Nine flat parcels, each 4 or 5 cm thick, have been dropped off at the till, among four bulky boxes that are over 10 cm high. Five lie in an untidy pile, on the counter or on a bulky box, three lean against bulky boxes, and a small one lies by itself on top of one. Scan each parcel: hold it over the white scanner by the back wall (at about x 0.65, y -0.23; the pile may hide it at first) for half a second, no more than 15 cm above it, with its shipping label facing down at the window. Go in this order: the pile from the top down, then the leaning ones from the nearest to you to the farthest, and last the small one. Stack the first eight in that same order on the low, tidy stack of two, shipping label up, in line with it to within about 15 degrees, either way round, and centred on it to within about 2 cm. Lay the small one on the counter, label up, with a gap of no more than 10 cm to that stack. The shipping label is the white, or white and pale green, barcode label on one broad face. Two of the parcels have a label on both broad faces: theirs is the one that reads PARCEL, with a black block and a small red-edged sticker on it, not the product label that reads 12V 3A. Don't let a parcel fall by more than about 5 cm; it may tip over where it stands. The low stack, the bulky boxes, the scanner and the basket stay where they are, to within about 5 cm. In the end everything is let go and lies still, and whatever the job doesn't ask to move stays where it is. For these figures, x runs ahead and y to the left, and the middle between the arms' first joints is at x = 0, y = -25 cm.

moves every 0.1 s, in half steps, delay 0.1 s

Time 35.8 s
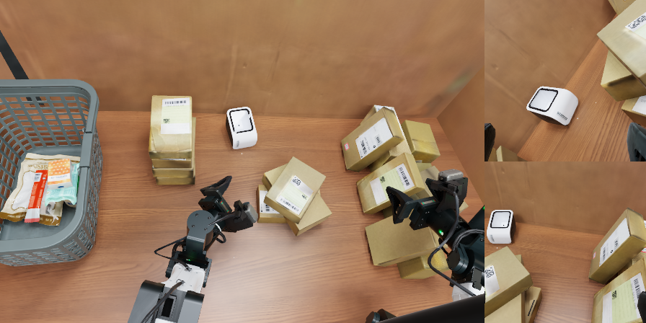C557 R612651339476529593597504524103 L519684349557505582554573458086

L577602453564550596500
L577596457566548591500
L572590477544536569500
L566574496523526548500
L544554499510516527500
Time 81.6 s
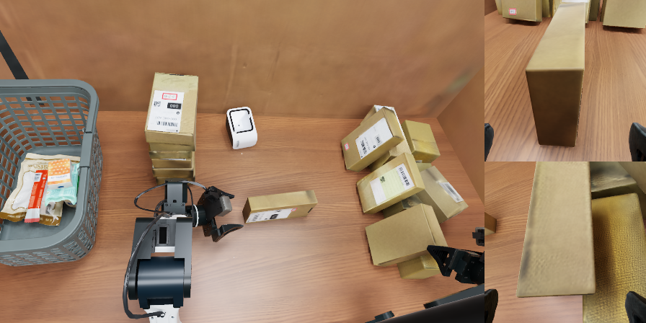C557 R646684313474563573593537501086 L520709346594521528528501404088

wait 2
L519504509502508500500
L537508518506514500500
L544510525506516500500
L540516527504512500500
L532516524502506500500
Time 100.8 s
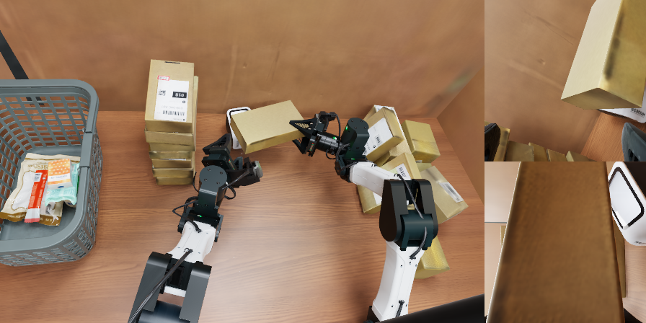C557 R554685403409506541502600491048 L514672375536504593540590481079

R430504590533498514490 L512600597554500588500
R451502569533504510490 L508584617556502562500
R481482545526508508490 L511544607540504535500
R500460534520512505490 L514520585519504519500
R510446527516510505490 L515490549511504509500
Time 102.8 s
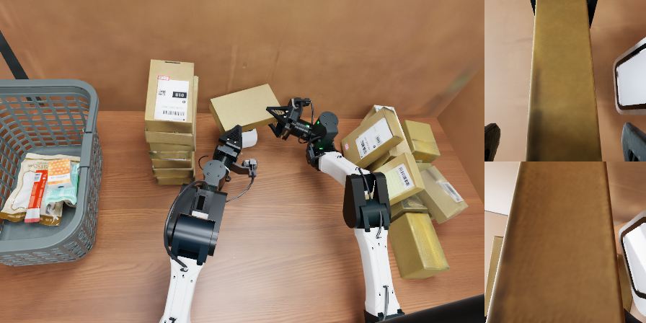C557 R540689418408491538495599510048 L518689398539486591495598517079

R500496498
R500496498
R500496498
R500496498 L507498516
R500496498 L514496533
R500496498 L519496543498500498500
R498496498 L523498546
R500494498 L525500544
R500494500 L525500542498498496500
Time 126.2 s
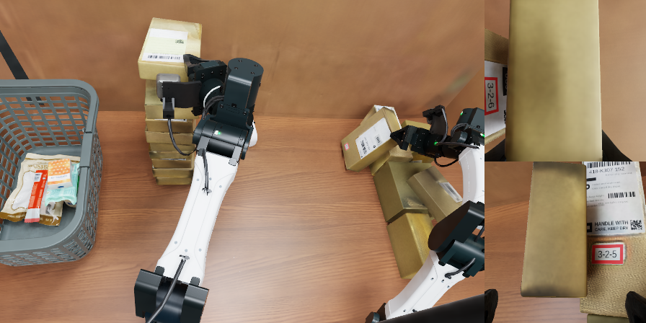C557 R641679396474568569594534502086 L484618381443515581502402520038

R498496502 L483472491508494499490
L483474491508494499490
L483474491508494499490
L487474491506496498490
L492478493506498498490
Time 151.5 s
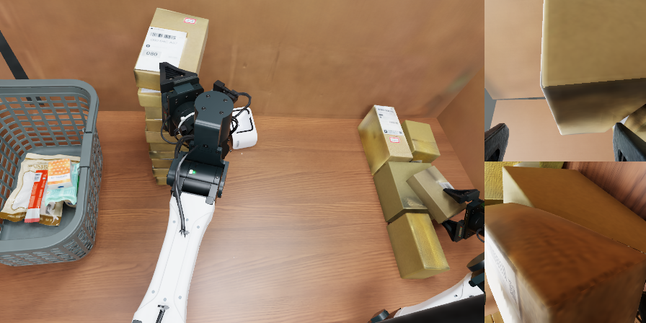C557 R673699354469559575521581445102 L474612367452502588497600496068

L503484480508504497500
L503492492504502496500
L502494496
L502492494504502496500
L502492494504502496500
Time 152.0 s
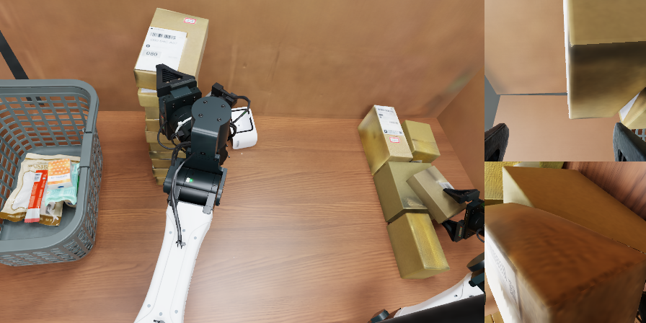C557 R673699354469559575521581445102 L474610364452501588497600497068

L502492494
L502492494
L502492496
L502494496
L502498500
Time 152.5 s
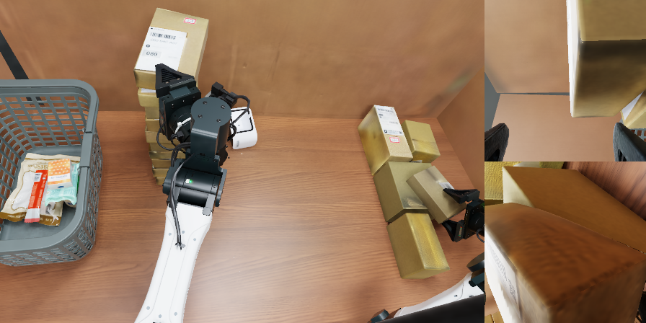C557 R673699354469559575521581445102 L474609364452500588499600499068

hold
hold
R502492500506498504490 L503492478
R502482500512498507490 L505484456
R500468502523498512475 L507468420502498500510
R504456500529500514480 L505460396502496500510
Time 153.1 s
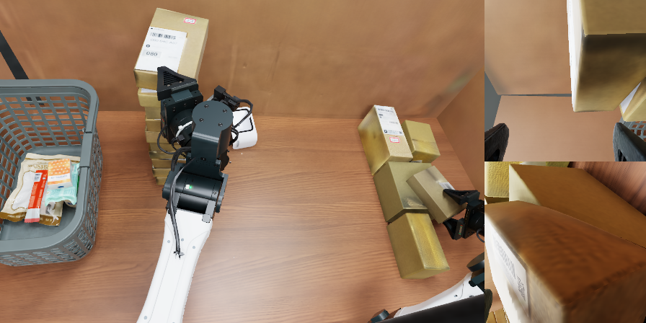C557 R673698355468556576521583448088 L475608360454501589498600498070

R504450496533500518472 L501462392502494500522
R500448498535500520480 L495466395502492500518
R498452500531498518482 L493480423500490500516
R494460502527498516489 L494488445500490500508
R494474502519498511491 L492498475498490502500
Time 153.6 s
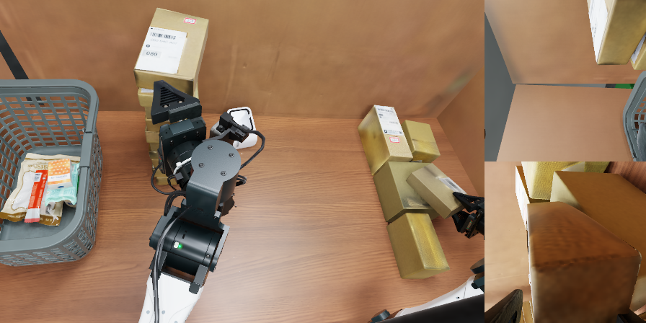C557 R674690354465539585513592463051 L478599339457499590499600501101

R494484502511498509493 L491502491498492502500
R494492502507498509477 L490504499498492502500
R496494504508500507477 L492504499498492502500
R496492504508500507460 L492504499496494502500
R494490502505500508460 L494504502496494502500
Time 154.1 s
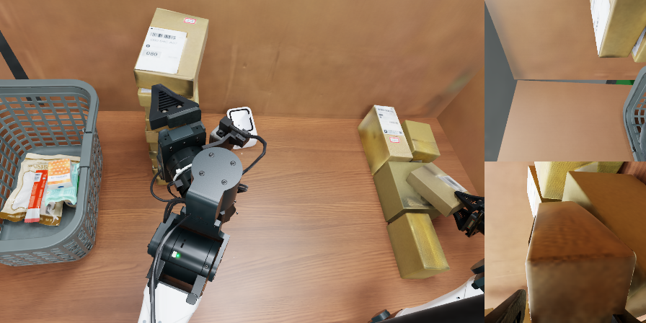C557 R674689354464535587512594467048 L478598336455499590499600501102

R494466500503500508460 L496502502
R494440502503500508490 L496498502
R481416509520490493490
R473396518542482475490 L500498504
R434394536563466456490 L500496502
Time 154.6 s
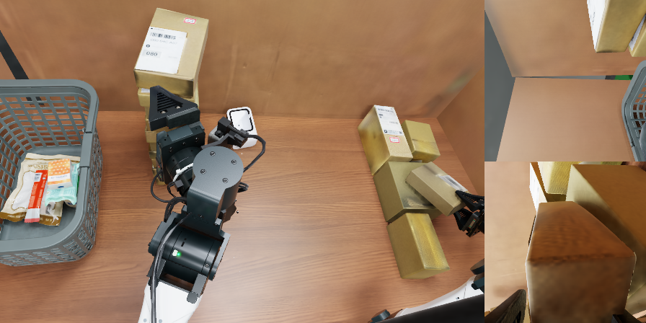C557 R672685354463534586511594468048 L477599336453500589498600499102

R390398551576452447490 L500494500
R353422565574442441490 L500494498
R339448566570440442490 L500496498
R342470564568442438490
R346484560570444436490
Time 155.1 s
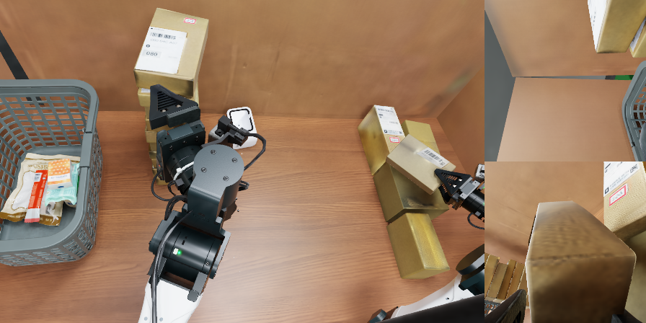C557 R650674365444519581551585515048 L477599337453500588498600499102

R354490555576448437490
R360494551578450437490
R369498544580452441490
R375500544582454441490
R383508544588458442490
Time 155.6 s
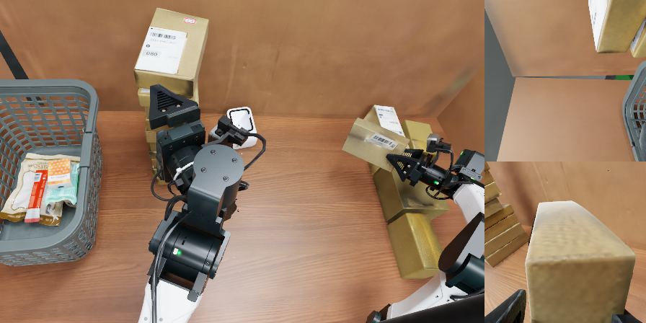C557 R621674378424510564564532570048 L477599336453500588498600499102

R389518547592462444490
R393532547589466450490
R395548547585468453490
R395554549585472455490
R394550553591476456490
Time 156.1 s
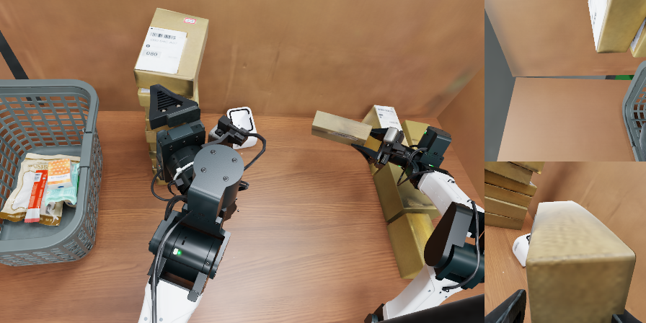C557 R598672388411504546540454580048 L477599336453500588498600499102

R392540557599480458490
R390534561603482463490
R379532570602486469490
R369534576600488472490
R362542581583496481490
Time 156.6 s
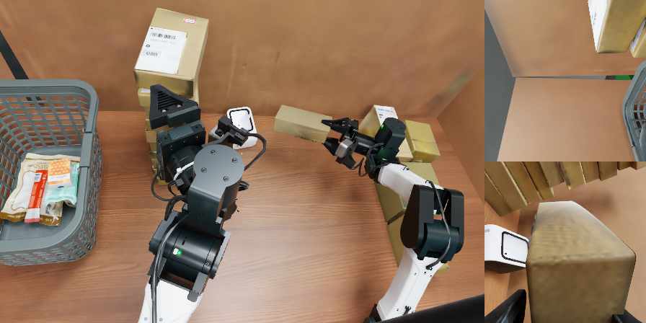C557 R573677398404499529511405530048 L477599336453500588498600499102

R358546583571500489490
R368552588546508499490
R376556590528512506490
R408556582513516509490
R437552572505518508490
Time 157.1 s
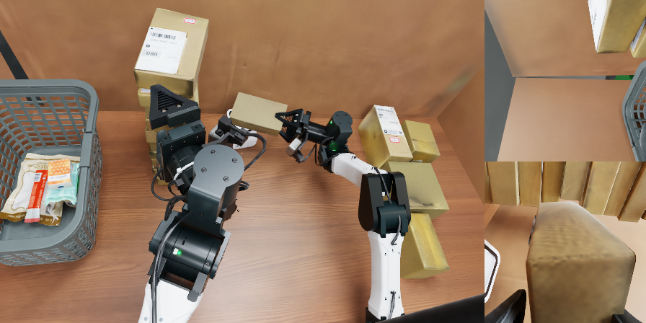C557 R543685411402493519506401490048 L477599336453500588498600499102

R472534554500516506490
R493514542500516506490
R504504530498514504490
R502504526498512504490
R502506524496510504490
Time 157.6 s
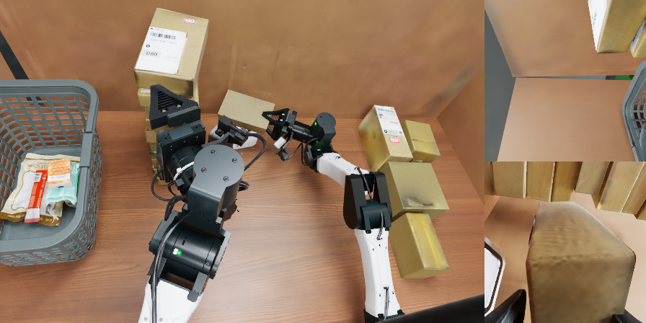C557 R538690416403491522507401487048 L477599336453500588498600499102

R502506524496510504490
R503508520496508504490
R501512512496506502490
R500510506
R500504502
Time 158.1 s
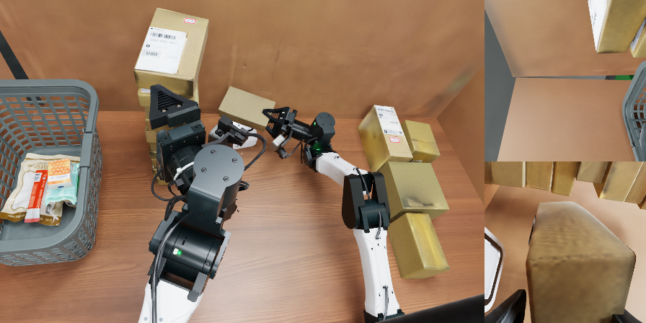C557 R538691419404490526507401488048 L477599336453500588498600499102

hold
hold
hold
R500486474486486503490
R501472450471472508490
R503460418445456510490
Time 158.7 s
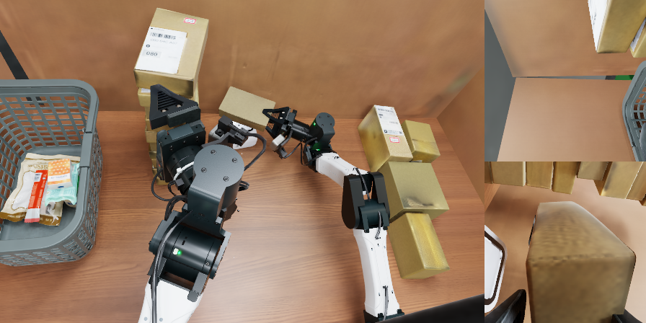C557 R538691418404489526509401491048 L477599336453500588498600499102

R505446394421446509490
R505434392405446508490
R507422398397450505490
R510436412390458501490
R511462423382466498490
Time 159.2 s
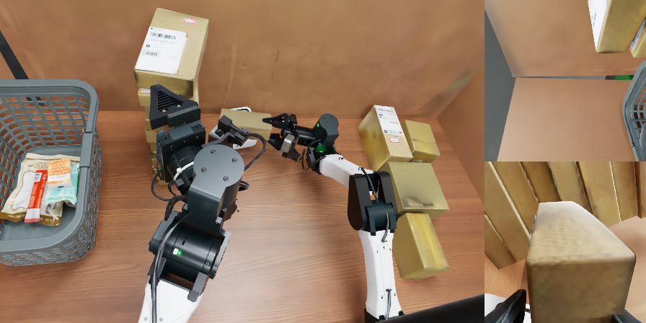C557 R536689403401491504510412546048 L477599336453500588498600499102

R513482431380472496490
R512492437378476494490
R510494441378480492490
R510488441382484492490
R510486441386486495490
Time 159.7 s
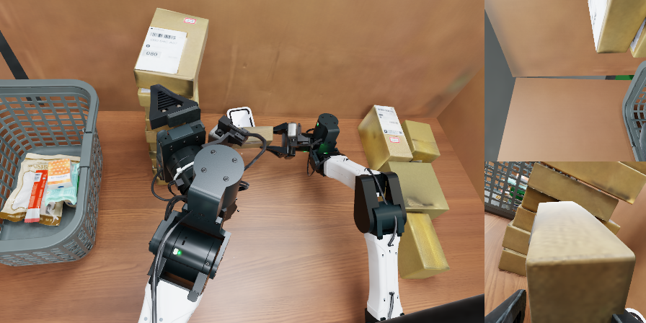C557 R537693393400495499501474596048 L477599336453500588498600499102

R508486440386488495490
R506496440380490492490
R506502440380492492490
R502504438384494492490
R498506438384496492490
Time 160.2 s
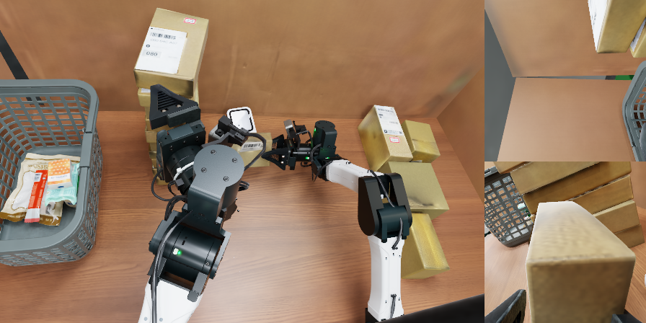C557 R539699386400501502502550587048 L477599336453500588498600499102

R488514433384500490490
R480520433384502490490
R469530430385506486490
R460538431387510485490
R467536446417508489490
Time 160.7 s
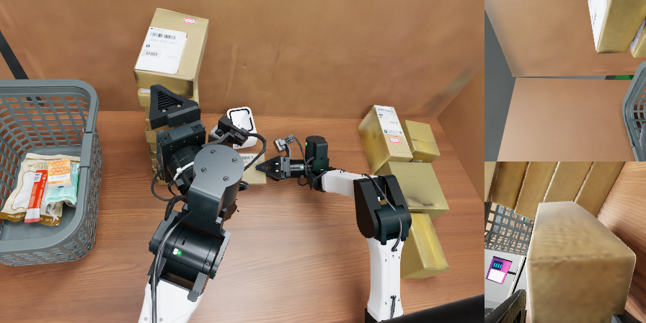C557 R535710377401513503513595527048 L477599336453500588498600499102

R480534463442506492490
R493522478468502498490
R501528478482498501490
R504528474488494503514
R504526470490494503500
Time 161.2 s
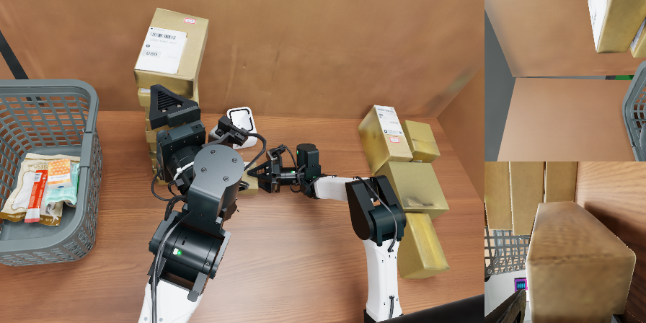C557 R531715375402520505520598498048 L477599336453500588498600499102

R504516472492492503505
R504516470492492503494
R502516470492492499500
R502516470492492495500
R500514470495492490505
